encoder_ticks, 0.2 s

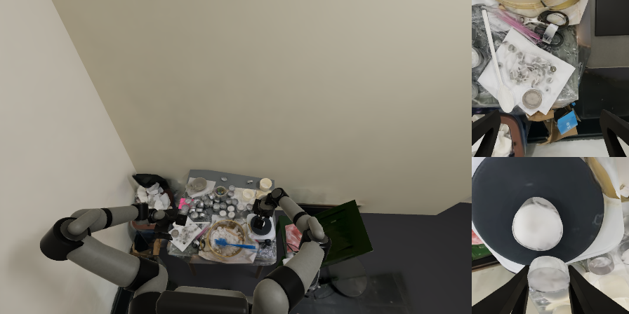R joints -59 34 -69 -68 -48 -41 -51, 490 -187 91, 8 -2 -100, 28 96 0, 34. L joints 19 140 17 -139 52 2 -36, 350 232 155, -1 -30 -95, -100 5 -1, 89. Camera -68 -53 1177, 65 2 -76, 6 -100 3
1373,2440,1264,1279,1507,1583,1467,34,2262,3643,2240,470,2644,2068,1643,89

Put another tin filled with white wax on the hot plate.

1381,2446,1254,1266,1501,1599,1473,27,2262,3643,2240,470,2644,2068,1643,90
